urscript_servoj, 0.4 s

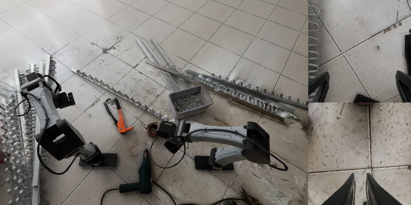R joints 73 79 52 -58 1 24, 69 -86 78, 3 7 -100, 76 -65 -2, 20. L joints 39 81 78 -74 3 13, 225 480 193, 21 10 -97, 43 -90 0, 98. Camera -154 0 911, 50 2 -87, 3 -100 0
servoj([1.2762, 1.3803, 0.9067, -1.0185, 0.0111, 0.4222]) # right
rq_move(204) # right
servoj([0.6772, 1.4118, 1.3699, -1.2950, 0.0563, 0.2286]) # left
rq_move(2) # left

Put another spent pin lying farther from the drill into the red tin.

servoj([1.4160, 1.2072, 0.7586, -1.0757, 0.0462, 0.7262]) # right
rq_move(201) # right
rq_move(0) # left
